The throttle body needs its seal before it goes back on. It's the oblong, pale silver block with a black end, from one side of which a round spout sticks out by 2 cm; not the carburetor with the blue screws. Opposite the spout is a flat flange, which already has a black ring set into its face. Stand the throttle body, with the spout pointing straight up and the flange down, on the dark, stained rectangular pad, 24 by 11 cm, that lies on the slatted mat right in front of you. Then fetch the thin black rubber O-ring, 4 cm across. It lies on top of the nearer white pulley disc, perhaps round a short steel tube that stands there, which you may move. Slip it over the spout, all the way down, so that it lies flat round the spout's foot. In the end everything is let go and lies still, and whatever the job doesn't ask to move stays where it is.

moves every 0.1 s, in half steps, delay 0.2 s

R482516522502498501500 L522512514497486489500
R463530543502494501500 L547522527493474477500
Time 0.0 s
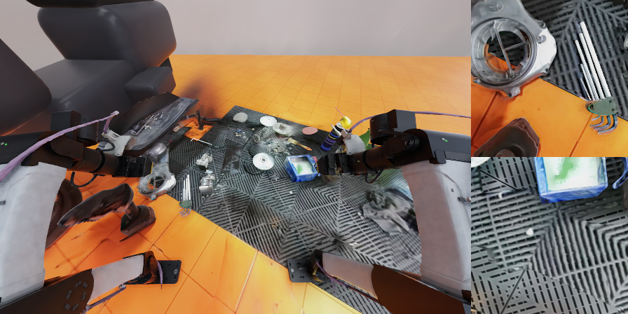C550 R587598323500589546600498503095 L411599321502589545600499498095

R442548570503492502500 L576540548487454464500
R435554589506492501500 L589550561483438452500
R432558601511494502500 L587558569479424447500
R433556607513496501500 L577560572477416446500
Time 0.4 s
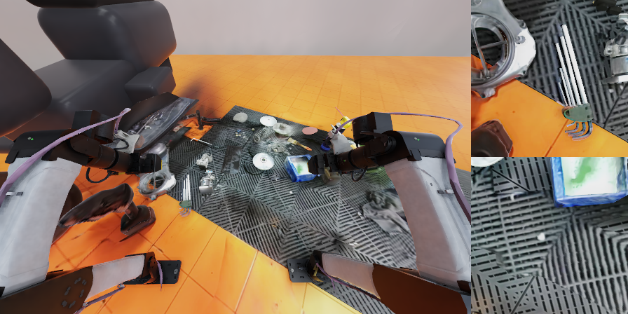C550 R578606330496590544599499510095 L422604327509591541598485511095

R432552608515496502500 L568562576477412446500
R431550610515496502500 L563564580476412445500
R429552609515494502500 L554570583472414447500
R427554608515494502500 L546574588469416448500
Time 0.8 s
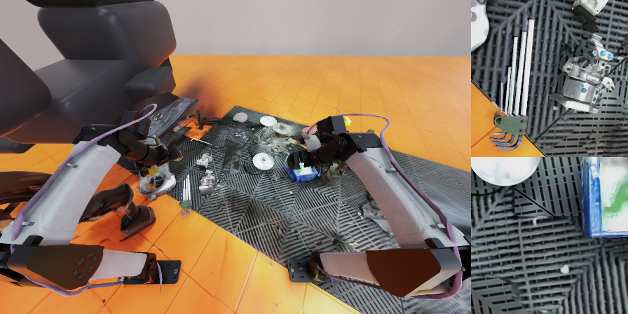C550 R566617344493589545599500516095 L433615338516593534581468550095

R426554607514494504500 L536576596470422450500
R426554607514494504500 L530572602470426453500
R430552607514494504495 L522570601473438460491
R434544609517494503495 L513572596476448463491
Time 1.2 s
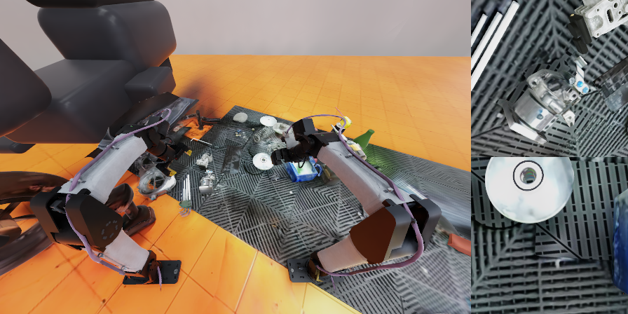C550 R554630358489588546598500522095 L439631352525594525548466581095

R445536598517496503488 L504574588477460469485
R457536587517498503490 L502576584477470473490
R470534573512500503484 L501562569481480478489
R477534566512502503489 L502552553483486482494
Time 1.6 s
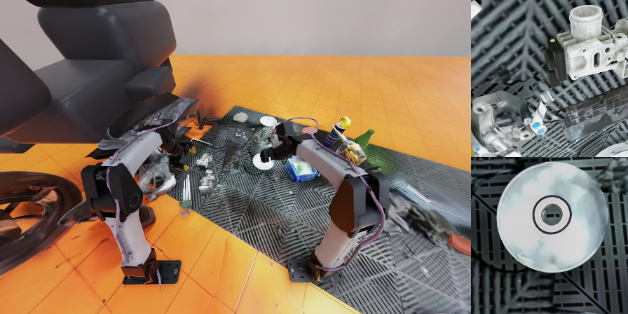C550 R545641371487587547597501526081 L440645368534592520524471593076

R484516549511502502494 L502526520487490487500
R500500500500500500500 L500500500500500500500
R500500500 L500500500500500500500
L495508485
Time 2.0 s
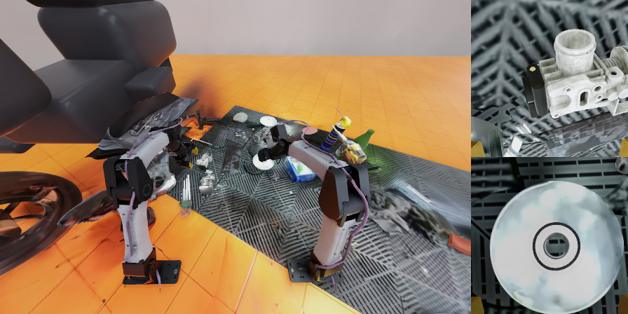C550 R544647377486587548597501526071 L442651375537591519521472594071

L495496485
L496488491
L495488490
L496488488
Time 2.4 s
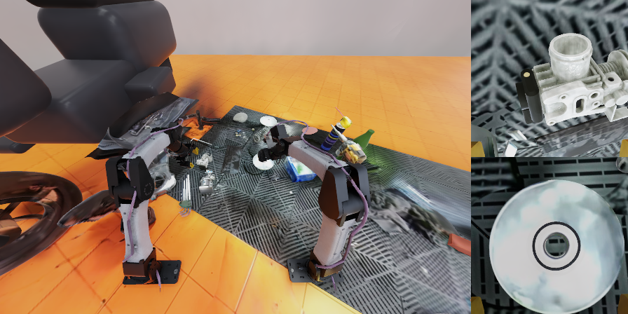C550 R544647377486587548597501526071 L442653374536591518521473594071

L496488488
L495494492502498501500
L493498496505496503500
L491500499510496504500
R499496502 L490492505514494504500
R499496502 L491484511518492504500
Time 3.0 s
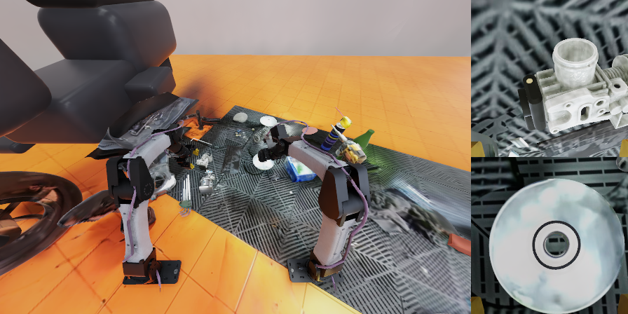C550 R544647376487587548597501526071 L442657374536591519521473594071

R499496502 L491482514519492503500
R499496502 L490484515519492503500
R499496502 L492488516517492503500
R499496502 L492490516517492503500
